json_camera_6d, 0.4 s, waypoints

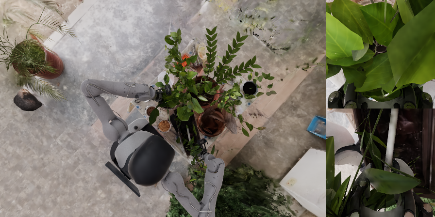R 248 311 1214, -48 -33 81, 87 -10 48, 34. L 17 -73 1172, 59 13 80, 18 94 -29, 23. Camera 1388, 0 -4 -100
{"right": {"position": [0.248, 0.311, 1.214], "rotation": [0.074, -0.940, -0.334, 0.873, -0.101, 0.477], "gripper": 0.034}, "left": {"position": [0.017, -0.073, 1.172], "rotation": [0.788, -0.312, -0.530, 0.178, 0.940, -0.290], "gripper": 0.023}}

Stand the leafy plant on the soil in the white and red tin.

{"right": {"position": [0.259, 0.343, 1.135], "rotation": [0.089, -0.936, -0.341, 0.883, -0.084, 0.462], "gripper": 0.034}, "left": {"position": [-0.048, -0.087, 1.103], "rotation": [0.799, -0.258, -0.544, 0.107, 0.950, -0.293], "gripper": 0.024}}
